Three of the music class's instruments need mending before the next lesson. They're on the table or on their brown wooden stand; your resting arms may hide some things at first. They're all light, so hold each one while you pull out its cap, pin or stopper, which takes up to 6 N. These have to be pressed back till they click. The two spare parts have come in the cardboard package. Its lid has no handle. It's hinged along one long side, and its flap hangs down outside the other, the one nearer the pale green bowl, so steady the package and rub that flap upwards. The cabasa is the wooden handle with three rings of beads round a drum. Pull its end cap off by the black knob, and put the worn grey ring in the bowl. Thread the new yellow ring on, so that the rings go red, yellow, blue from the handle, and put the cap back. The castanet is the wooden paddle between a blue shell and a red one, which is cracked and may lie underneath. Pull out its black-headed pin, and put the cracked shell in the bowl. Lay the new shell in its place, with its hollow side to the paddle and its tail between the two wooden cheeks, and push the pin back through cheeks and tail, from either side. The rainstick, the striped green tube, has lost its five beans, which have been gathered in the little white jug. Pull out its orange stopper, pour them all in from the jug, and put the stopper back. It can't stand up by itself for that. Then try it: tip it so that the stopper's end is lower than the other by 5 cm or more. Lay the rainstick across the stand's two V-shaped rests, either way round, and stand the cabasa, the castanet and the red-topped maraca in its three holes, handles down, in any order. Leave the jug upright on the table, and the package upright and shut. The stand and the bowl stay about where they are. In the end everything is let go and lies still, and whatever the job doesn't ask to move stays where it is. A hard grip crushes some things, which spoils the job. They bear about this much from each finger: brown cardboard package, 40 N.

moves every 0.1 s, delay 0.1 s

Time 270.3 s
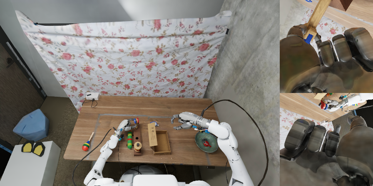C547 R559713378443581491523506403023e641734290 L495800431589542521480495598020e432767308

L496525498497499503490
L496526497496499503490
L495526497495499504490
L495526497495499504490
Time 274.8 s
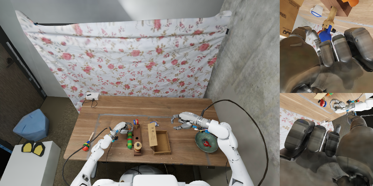C547 R559713378443581491523506403024e641734290 L491794415582557503497499600000e416759298

L534492486500503503500
L535493486500503502500
L533493488500503502500
L522495491
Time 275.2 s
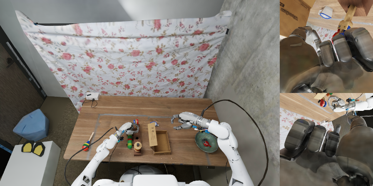C547 R559713378443581491523506403024e641734290 L504791410580560500500499600000e416760296

L518495493
L516497495500501501500
L518496493
L514497495
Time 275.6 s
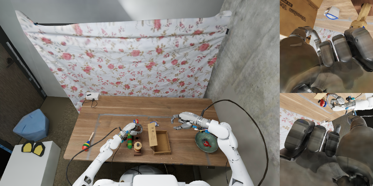C547 R559713378443581491523506403024e641734290 L511790408579561499502499600000e417761296

L512497496
L509498497500501501500
L508498497
L508497497
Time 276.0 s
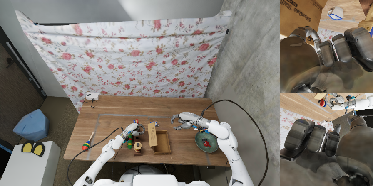C547 R559713378443581491523506403024e641734290 L515789407578562498502499600000e418762296

L509498497
L508498497
L504499498
hold
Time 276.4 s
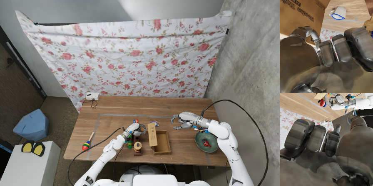C547 R559713378443581491523506403024e641734290 L517788406578562498503499600000e419762296

hold
hold
L515496499500500502500
L529491500500501504500
L529488498500502503500
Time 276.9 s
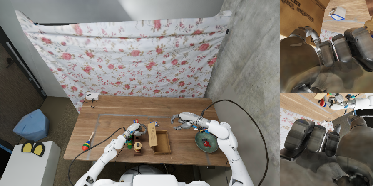C547 R559713378443581491523506403024e641734290 L520788406577564498502500600000e420763297

L529490500501501505500
L533494501501500509500
L530492498501501506500
L531496498501501506500
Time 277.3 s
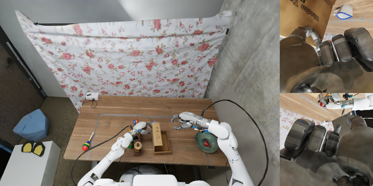C547 R559713378443581491523506403024e641734290 L532786407570571498503500600000e425765303

L532505501500500509500
L530502498500501507500
L529505498500502507500
L530514500500501510500
